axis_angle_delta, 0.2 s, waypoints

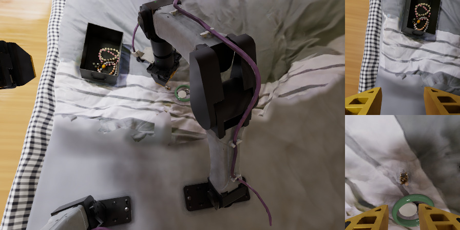R 388 -75 53, -9 -11 -99, 75 -66 0, 25. L 277 218 318, 50 -1 -87, -1 -100 1, 39. Camera 72 -4 591, 32 -12 -94, -15 -99 8

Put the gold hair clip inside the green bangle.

right position: 0.0 -0.2 -1.1; rotation: 0.14 0.09 -0.99 3.5; gripper: 2.5
left position: 0.0 -0.1 0.0; rotation: -0.15 -0.16 -0.97 0.8; gripper: 3.8
